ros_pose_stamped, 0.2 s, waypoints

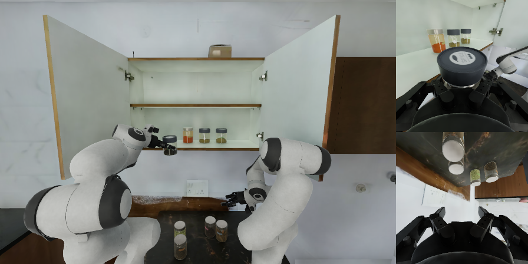R 400 -186 328, 47 78 -41, -87 50 -4, 85. L 391 161 696, 58 -72 -38, -78 -62 0, 81. Camera -577 21 919, 99 -3 -14, -3 -100 0
right_pose: {position: {x: 0.3998, y: -0.1862, z: 0.3279}, orientation: {x: -0.430, y: 0.722, z: 0.258, w: 0.477}}
right_gripper: {position: 0.0849}
left_pose: {position: {x: 0.3911, y: 0.1611, z: 0.6955}, orientation: {x: 0.750, y: -0.361, z: 0.501, w: 0.239}}
left_gripper: {position: 0.0811}

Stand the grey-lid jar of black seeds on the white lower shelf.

right_pose: {position: {x: 0.4196, y: -0.2210, z: 0.2470}, orientation: {x: -0.454, y: 0.716, z: 0.275, w: 0.454}}
right_gripper: {position: 0.0850}
left_pose: {position: {x: 0.4359, y: 0.2144, z: 0.7453}, orientation: {x: 0.796, y: -0.281, z: 0.506, w: 0.179}}
left_gripper: {position: 0.0506}
